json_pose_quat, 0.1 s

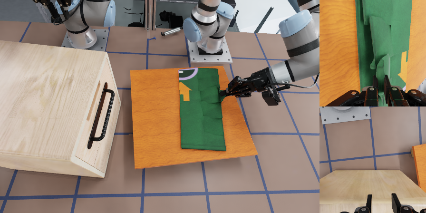R 344 -241 408, 0 0 -100, 7 100 0, 31. L 439 320 161, -6 -68 -73, -4 -73 69, 12. Camera 809 14 713, -48 6 -87, 2 100 6
{"right": {"position": [0.344, -0.241, 0.408], "rotation": [0.002, 0.035, 0.999, 0.002], "gripper": 0.031}, "left": {"position": [0.439, 0.320, 0.161], "rotation": [0.369, 0.929, -0.031, -0.018], "gripper": 0.012}}

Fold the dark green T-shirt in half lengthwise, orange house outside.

{"right": {"rotation": [0.002, 0.035, 0.999, 0.001]}, "left": {"position": [0.441, 0.342, 0.147], "rotation": [0.385, 0.922, -0.031, -0.017], "gripper": 0.000}}
